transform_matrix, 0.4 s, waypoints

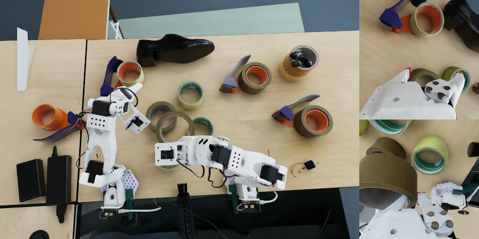R 69 10 153, 20 54 -82, -97 3 -22, 8. L 221 138 152, 43 -9 -90, 55 -77 34, 67. Camera 6 14 696, 26 -3 -96, -5 -100 2
right matrix: 0.097 -0.975 0.201 0.069 -0.839 0.029 0.544 0.010 -0.536 -0.221 -0.815 0.153; gripper: 0.008
left matrix: 0.720 0.546 0.429 0.221 0.635 -0.767 -0.089 0.138 0.280 0.337 -0.899 0.152; gripper: 0.067

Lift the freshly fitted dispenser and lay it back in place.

right matrix: 0.057 -0.977 0.204 0.070 -0.835 0.065 0.547 0.009 -0.548 -0.202 -0.812 0.157; gripper: 0.000
left matrix: 0.537 0.749 0.389 0.228 0.822 -0.567 -0.044 0.165 0.188 0.343 -0.920 0.140; gripper: 0.068
